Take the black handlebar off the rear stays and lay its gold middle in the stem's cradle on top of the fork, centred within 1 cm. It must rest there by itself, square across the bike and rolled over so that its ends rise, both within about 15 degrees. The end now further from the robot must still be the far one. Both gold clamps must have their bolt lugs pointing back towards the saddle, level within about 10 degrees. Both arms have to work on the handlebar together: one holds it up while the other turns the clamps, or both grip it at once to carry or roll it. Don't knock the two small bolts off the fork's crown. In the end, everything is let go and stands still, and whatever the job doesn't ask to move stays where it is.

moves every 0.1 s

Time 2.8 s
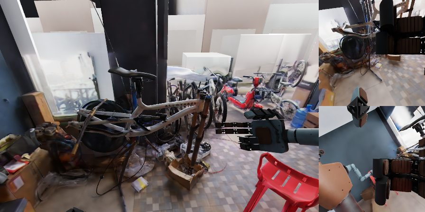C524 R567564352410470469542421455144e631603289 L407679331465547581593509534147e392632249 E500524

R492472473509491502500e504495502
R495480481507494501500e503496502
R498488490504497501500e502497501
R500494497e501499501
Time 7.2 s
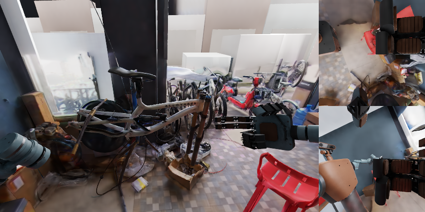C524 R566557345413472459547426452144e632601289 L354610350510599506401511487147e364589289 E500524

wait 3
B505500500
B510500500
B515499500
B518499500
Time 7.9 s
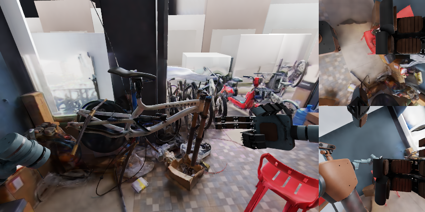C525 R567556347412472461546426451144e633600290 L356609356510599506401511489147e364588295 E500524

B519499500
B519499500
B518499500
B518499500
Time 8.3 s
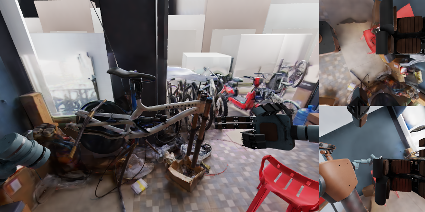C525 R565559340413472460546426452144e631603284 L353612347510599506401511488147e363591286 E500524

B518499500
B519499500
B519499500
B519499500
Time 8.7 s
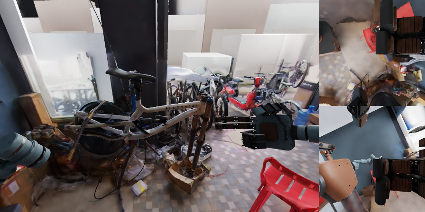C525 R565559347413472460546426452144e632603290 L353612352510599506401511488147e363591292 E500524

B519498499
B519498499
B519498500
B519499500
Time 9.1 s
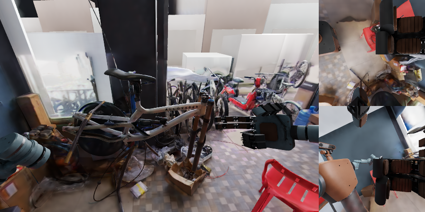C525 R564561344413472460546426451144e630605288 L352614351510599506401511488147e361593290 E500524

B519499500
B519499500
B518499499
B518499499
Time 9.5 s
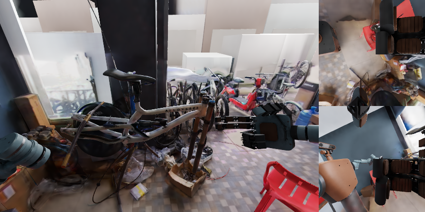C525 R563557344413472460546426451144e629601287 L351610351510599506401511488147e360589290 E500524

B518499500
B519499500
B519498499
B519498499
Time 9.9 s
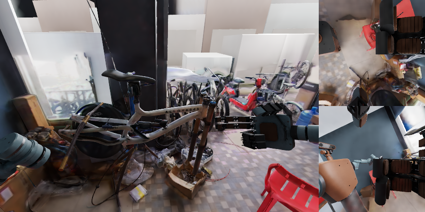C524 R568560348413472459547426452144e635604293 L356613352510599506401511487147e366592292 E500524

B519498500
B519499500
B519499500
B519499499
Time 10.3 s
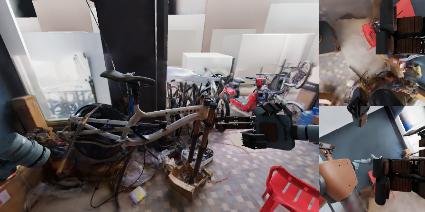C525 R566560347413472460546426451144e632604291 L354613354510599506401511488147e363592294 E500524

B519499499
B519499500
B519499500
B519498500
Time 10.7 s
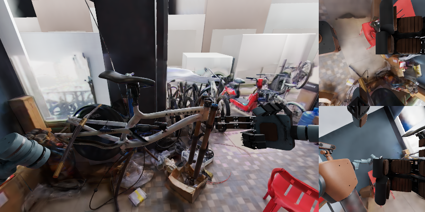C525 R566558345413472459547426452144e632602290 L354610350510599506401511487147e364590289 E500524

B519498500
B518498500
B518499499
B518499499
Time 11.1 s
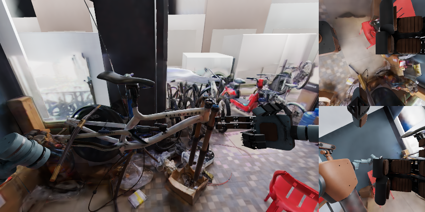C525 R566557346413472460546426452144e633601290 L355610352510599506401511488147e364589292 E500524

B519499500
B519499500
B519499499
B519499500
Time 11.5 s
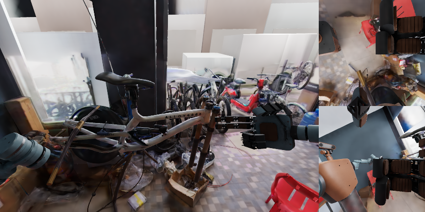C525 R565559346413472460547426452144e631603290 L353612352510599506401511488147e362591291 E500524

B519499500
B519498499
B519498500
B519498500
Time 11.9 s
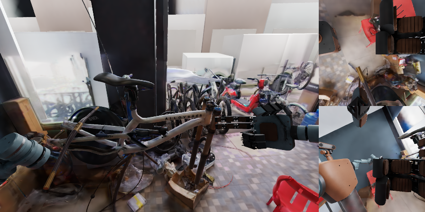C525 R566558342413472460546426451144e632602286 L355611349510599506401511488147e364590289 E500524

B519499499
B519499499
B519499500
B518499500
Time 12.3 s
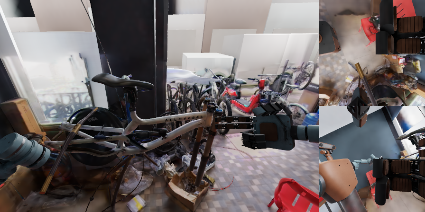C525 R565559346413472459547426452144e631603290 L353612351510599506401511487147e363591290 E500524

B518499500
B518499500
B519499500
B519498499
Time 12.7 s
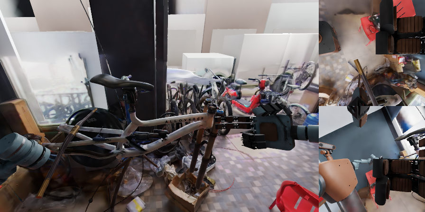C525 R566562348413472459547426452144e633606292 L354615353510599506401511487147e364594292 E500524

B519498499
B519498500
B519499500
B519499499
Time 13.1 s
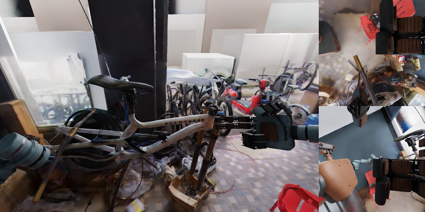C525 R567558344413472460546426451144e633602288 L355611352510599506401511488147e364590291 E500524

B519499500
B519499500
B519499499
B519499499
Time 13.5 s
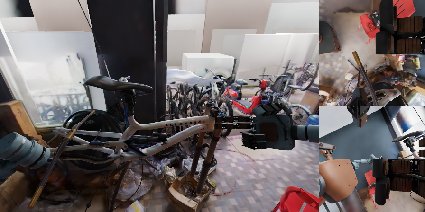C524 R563563342412472461545426451144e628607285 L352616352510599506401511490147e360595292 E500524

B518499500
B518498500
B518498500
B519498500
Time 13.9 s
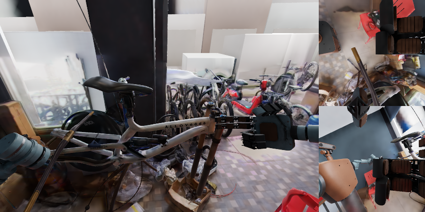C525 R567560345413472459547426452144e634604289 L356613350510599506401511487147e365592290 E500524

B519499499
B519499499
B519499500
B519499500
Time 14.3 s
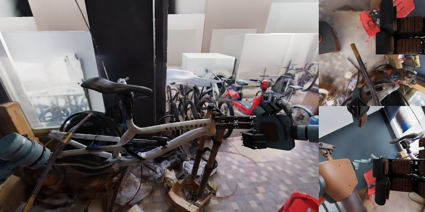C526 R564563348414472458547426453144e632607293 L353616350510599506402511486147e363595290 E500524

B519499499
B519499500
B519498500
B519498500
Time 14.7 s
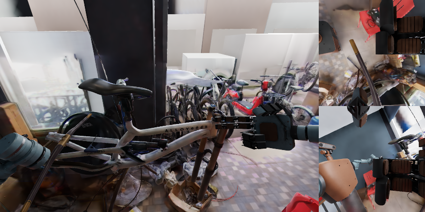C525 R565559346413472461546426451144e631603289 L354612354510599506401511489147e362591293 E500524

B519498500
B519499500
B518499499
B518499499
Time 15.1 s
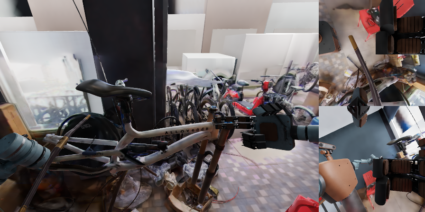C525 R564559344413472459547426452144e631603288 L352612348510599506401511487147e362591287 E500524

B518499500
B519499500
B519499500
B519499499
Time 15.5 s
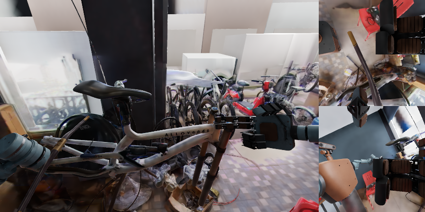C525 R569559343413472460546426452144e635603287 L357612350510599506401511488147e366591289 E500524

B519498499
B519498500
B519498500
B519499500
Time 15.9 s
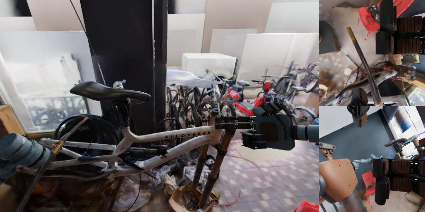C526 R564560345413472460546426452144e630604288 L352613351510599506401511488147e361592291 E500524

B519499500
B519499499
B519499499
B519499500
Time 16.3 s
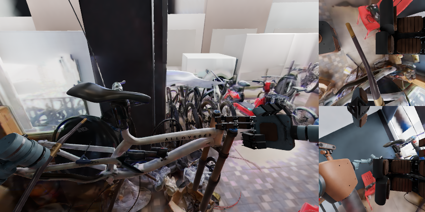C525 R564558344413472461546426451144e630602287 L353611352510599506401511489147e361590291 E500524

B518499500
B518498500
B518498500
B519498499
